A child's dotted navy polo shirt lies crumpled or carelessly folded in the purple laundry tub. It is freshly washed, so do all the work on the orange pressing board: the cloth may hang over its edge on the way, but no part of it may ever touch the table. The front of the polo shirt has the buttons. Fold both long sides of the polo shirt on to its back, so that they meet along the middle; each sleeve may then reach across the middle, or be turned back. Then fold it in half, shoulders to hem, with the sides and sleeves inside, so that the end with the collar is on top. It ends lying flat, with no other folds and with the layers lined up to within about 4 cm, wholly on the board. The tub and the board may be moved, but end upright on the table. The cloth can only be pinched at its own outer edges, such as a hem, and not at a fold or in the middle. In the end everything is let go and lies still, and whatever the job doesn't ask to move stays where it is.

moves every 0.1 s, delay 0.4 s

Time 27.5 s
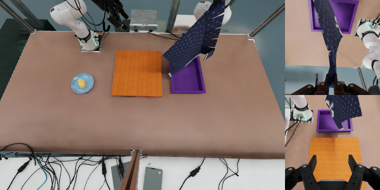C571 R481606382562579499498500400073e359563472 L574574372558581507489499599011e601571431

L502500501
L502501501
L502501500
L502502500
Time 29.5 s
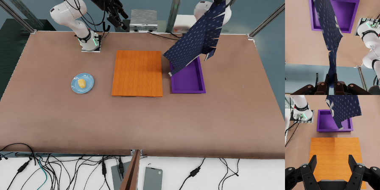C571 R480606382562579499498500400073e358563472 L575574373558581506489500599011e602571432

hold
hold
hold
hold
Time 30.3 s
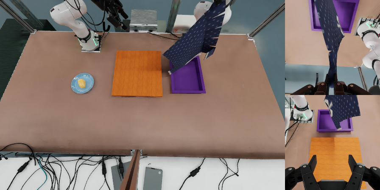C571 R480606382562579499498500400073e358563472 L575574373558581506489500599011e602571432

hold
hold
hold
hold
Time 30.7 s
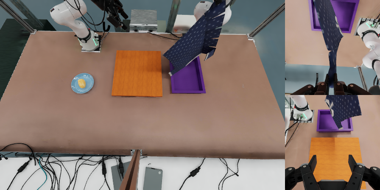C571 R480606382562579499498500400073e358563472 L575574373558581506489500599011e602571432

hold
hold
hold
hold
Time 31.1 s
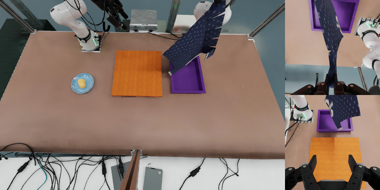C571 R480606382562579499498500400073e358563472 L575574373558581506489500599011e602571432

hold
hold
hold
hold
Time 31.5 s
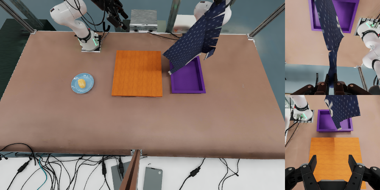C571 R480606382562579499498500400073e358563472 L575574373558581506489500599011e602571432

hold
hold
hold
hold
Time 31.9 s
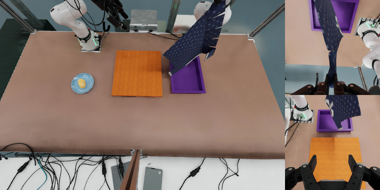C571 R480606382562579499498500400073e358563472 L575574373558581506489500599011e602571432

hold
hold
hold
hold
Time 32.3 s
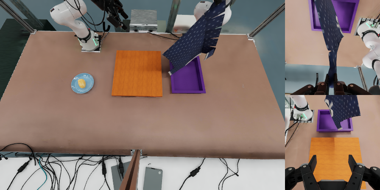C571 R480606382562579499498500400073e358563472 L575574373558581506489500599011e602571432

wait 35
R503500496
R507501493500499500500
R515501485501496499500
R523502476501493498500
R532503468501491497500
R539504462502490496500
R540504465502490496500
R542503465502490496500
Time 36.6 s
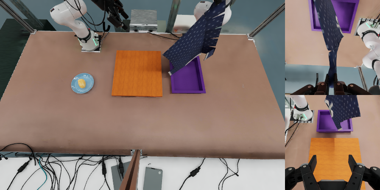C571 R481606381562578499499500400073e360562470 L575574373558581506489500599011e602571432

R543501466502489496500
R543500467502489495500
R544499466502489495500
R544500465501489495500
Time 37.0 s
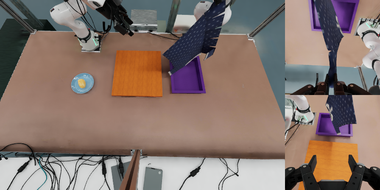C571 R489607372564577505508501400073e368562459 L575574373558581506489500599011e602571432

R544500465501489495500
R546502466501488495500
R548504467502488495500
R543505470501489495500
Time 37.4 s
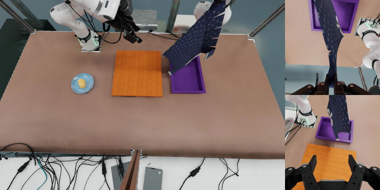C571 R499607362566574513518502402073e377564446 L575574373558581506489500599011e602571432

R543508475501490494500
R540510481501490494500
R537510487501491494500
R529506492501493495500
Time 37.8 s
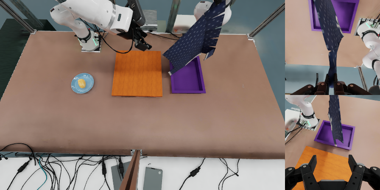C571 R510608353567571522529502404073e388570432 L575574373558581506489500599011e602571432

R525505496501495496500
R521504499501495496500
R519503502501496496500
R517503502501496496500
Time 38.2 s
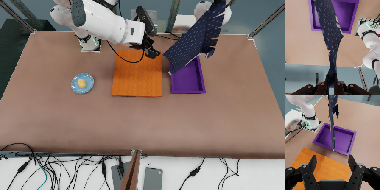C571 R519612348567568528538501407073e396579421 L575574373558581506489500599011e602571432

R516504502501497497500
R513503502501498497500
R512504503501498497500
R512504504501498497500
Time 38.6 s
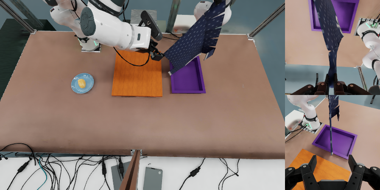C571 R524614347568567531542501409073e400584417 L575574373558581506489500599011e602571432

R513505504501498497500
R512503503501498497500
R511502502
R509501501
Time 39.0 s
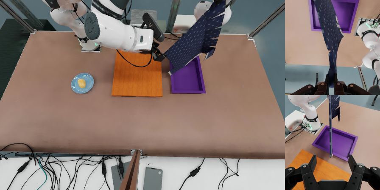C571 R526616348568566533543500410073e401585415 L575574373558581507489500599011e602571432

R508500501
R507500502
R506500501
R504500500
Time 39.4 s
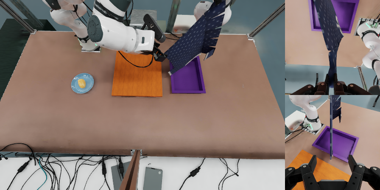C571 R527617348568565534545500411073e402586415 L575574373558581507489500599011e602571432

R503500499
R502500498
hold
hold
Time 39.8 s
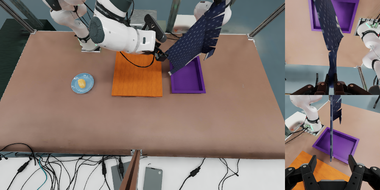C571 R528617349568564535546500411073e402587414 L575574373558581507489500599011e602571432

hold
hold
hold
R502503503
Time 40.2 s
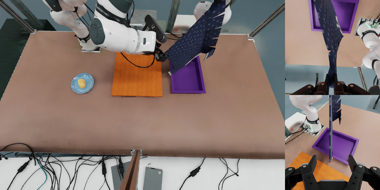C571 R529617349569564535545500411073e402588414 L575574373558581507489500599011e602571432

R504505505
R509511508
R512516511
R512518512
R512518512
R509516511
R507513509
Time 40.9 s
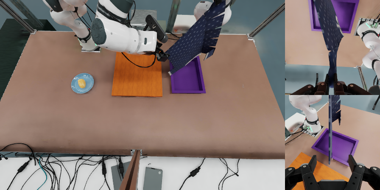C571 R530617349569563535545500411073e403588414 L575574373558581506489500599011e602571432

R505512508
R504511508
R502509507
R503509507
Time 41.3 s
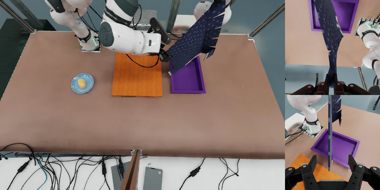C571 R534621351569563535545500411073e404589414 L575574373558581506489500599011e602571432

R503509507
R503509506
R502508506
R500507505
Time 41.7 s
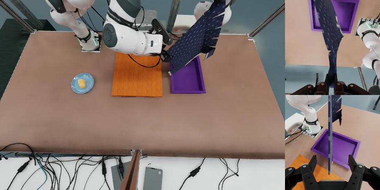C571 R536623353569563535545500411073e405589414 L575574373558581506489500599011e602571432

R499506504499500502460
R498505504499500502460
R498505504499500502460
R498504503499500502460
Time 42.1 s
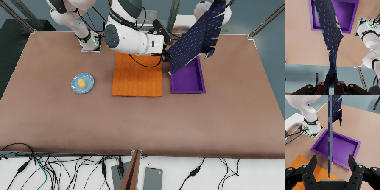C571 R538624353570563535545500411073e406589415 L575574373558581506489500599011e602571432

R497504502499500501461
R496502501499501501471
R496501500499501501486
R495499501499500501487
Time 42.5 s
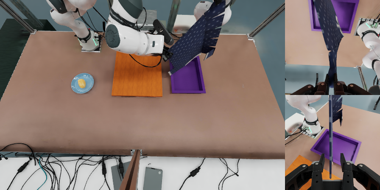C571 R538625354569563536545500411034e406589415 L575574373558581506489500599011e602571432

R496498501500500501487
R497498501500500501487
hold
hold
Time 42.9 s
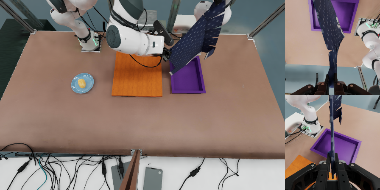C571 R538626354569563535545500411013e406589415 L575574373558581506489500599011e602571432

hold
hold
hold
hold
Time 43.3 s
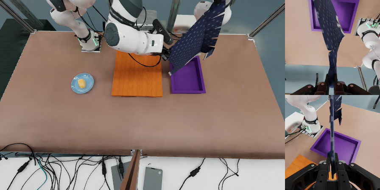C571 R537625354569564534545500411013e405588416 L575574373558581506489500599011e602571432

hold
hold
hold
hold
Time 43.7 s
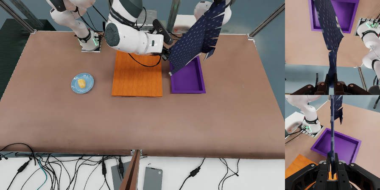C571 R537625354569564535545500411013e405588416 L575574373558581506489500599011e602571432

hold
hold
hold
hold
